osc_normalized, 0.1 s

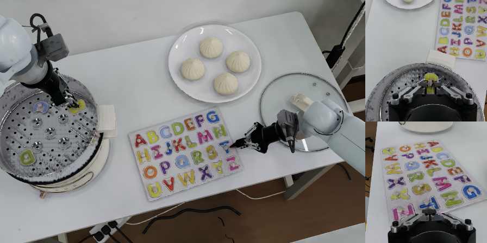R 463 -220 14, 18 69 -70, 97 -24 1, 0. L 594 180 266, 6 -18 -98, -98 -19 -3, 9. Camera 118 33 1071, 40 -11 -91, -26 -96 0

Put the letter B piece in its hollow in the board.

[0.000, 0.000, 0.000, 0.000, 0.000, 0.000, 1.00, -0.008, -0.079, 0.001, -0.014, 0.001, 0.106, 1.00]
